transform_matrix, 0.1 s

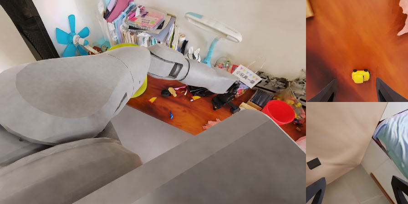R 601 -285 -113, 80 -6 -60, 2 -99 13, 89. L 636 306 32, 1 -5 -100, -100 -5 -1, 53. Base. Head 63 59. Camera 77 82 857, 23 46 -86, 89 -46 -1
right matrix: 0.598 0.024 0.801 0.601 0.115 -0.992 -0.056 -0.285 0.793 0.126 -0.596 -0.113; gripper: 0.089
left matrix: 0.045 -0.999 0.009 0.636 -0.998 -0.046 -0.048 0.306 0.049 -0.007 -0.999 0.032; gripper: 0.053
base: 0.000 0.000 0.000
head: 1.092 1.030

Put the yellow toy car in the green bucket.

right matrix: 0.598 0.023 0.801 0.601 0.115 -0.992 -0.057 -0.285 0.793 0.126 -0.596 -0.113
left matrix: 0.045 -0.999 0.009 0.637 -0.998 -0.045 -0.049 0.307 0.049 -0.007 -0.999 0.026
